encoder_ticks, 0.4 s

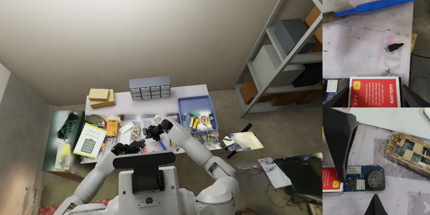R joints -18 -27 43 93 9 -20 66, 467 36 48, -10 70 -71, 99 14 0, 0. L joints -2 39 -32 -108 -3 27 51, 390 65 25, 10 -69 -72, -99 -17 2, 56. Camera 16 -48 1325, 47 -3 -88, -10 -99 -2
1843,1737,2539,3107,2150,1818,2797,0,2021,2491,1681,819,2014,2350,2628,56

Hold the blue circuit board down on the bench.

1841,1739,2539,3106,2150,1814,2798,0,2022,2492,1686,813,2014,2342,2622,45
